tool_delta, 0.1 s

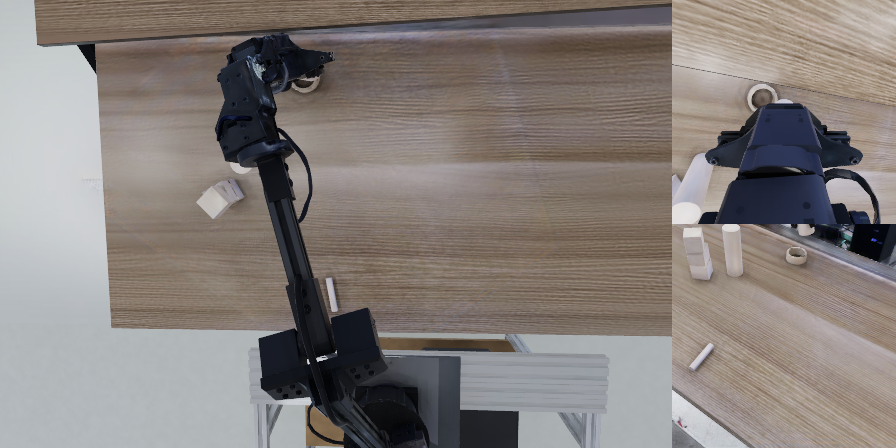R -99 680 108, 21 95 21, 93 -26 24, 29. Camera 771, -9 99 -11, 100 9 0

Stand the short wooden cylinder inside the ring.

R500489519499500500471
